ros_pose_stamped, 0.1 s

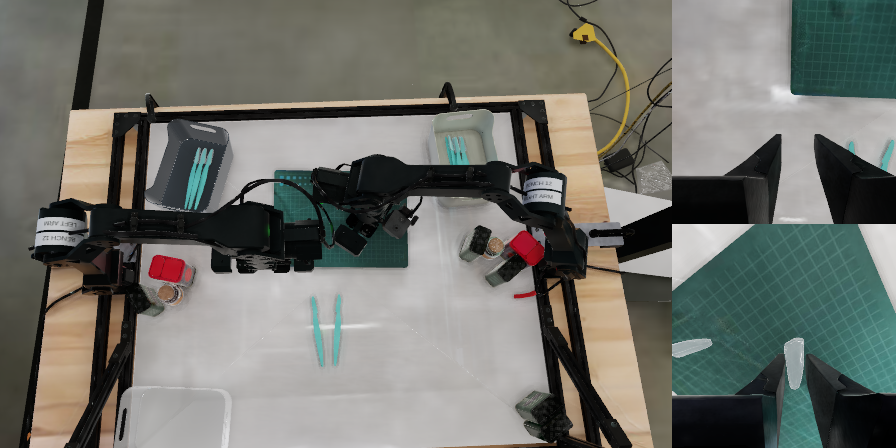R 97 -66 48, -1 -1 -100, -80 60 0, 12. L 4 133 107, 0 2 -100, -2 -100 -2, 21. Camera -168 15 1017, 26 -2 -97, -4 -100 1
right_pose: {position: {x: 0.0965, y: -0.0657, z: 0.0480}, orientation: {x: 0.449, y: -0.894, z: 0.002, w: 0.007}}
right_gripper: {position: 0.0125}
left_pose: {position: {x: 0.0036, y: 0.1329, z: 0.1071}, orientation: {x: -1.000, y: 0.008, z: 0.000, w: 0.010}}
left_gripper: {position: 0.0206}

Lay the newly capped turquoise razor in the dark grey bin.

right_pose: {position: {x: 0.0964, y: -0.0652, z: 0.0480}, orientation: {x: 0.449, y: -0.894, z: 0.002, w: 0.006}}
right_gripper: {position: 0.0000}
left_pose: {position: {x: -0.0486, y: 0.0945, z: 0.0962}, orientation: {x: -1.000, y: -0.019, z: 0.000, w: 0.010}}
left_gripper: {position: 0.0210}
